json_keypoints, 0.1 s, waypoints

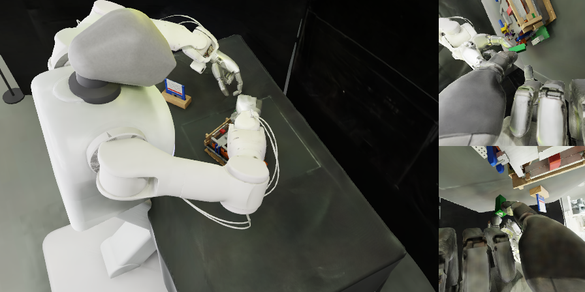R 471 77 126, 13 53 -84, -82 -42 -39, 11, tips -45 -86 194, -42 -103 194, -27 -77 97, -8 -80 92, 11 -86 81. L 479 147 141, -29 -73 -63, 90 1 -43, 23, tips -47 77 195, -47 109 194, -27 78 98, -5 79 94, 13 85 84. Camera -59 -776 1223, 29 53 -80, 89 -46 1
{"right": {"points": [456.1, 12.7, 226.0, 483.7, 83.2, 131.7, 458.6, 70.5, 119.7], "thumb": [-44.6, -86.3, 194.0], "index": [-42.2, -102.5, 193.7], "middle": [-27.2, -76.9, 96.7], "ring": [-7.6, -79.5, 91.6], "little": [11.3, -86.4, 81.4]}, "left": {"points": [513.1, 234.2, 216.0, 498.3, 147.3, 131.6, 459.1, 146.9, 150.1], "thumb": [-46.9, 76.9, 194.5], "index": [-47.0, 108.5, 193.6], "middle": [-26.6, 77.8, 98.5], "ring": [-5.4, 79.4, 93.7], "little": [12.5, 85.4, 84.2]}}

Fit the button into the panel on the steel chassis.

{"right": {"points": [499.1, 37.6, 205.4, 523.2, 72.1, 92.5, 504.9, 65.3, 88.3], "thumb": [-45.2, -85.3, 194.5], "index": [-42.5, -103.5, 194.2], "ring": [-7.5, -79.5, 91.7]}, "left": {"points": [527.1, 222.2, 210.8, 543.1, 160.6, 106.1, 495.1, 151.3, 116.2], "thumb": [-47.4, 75.9, 194.9], "index": [-47.8, 110.8, 194.4]}}
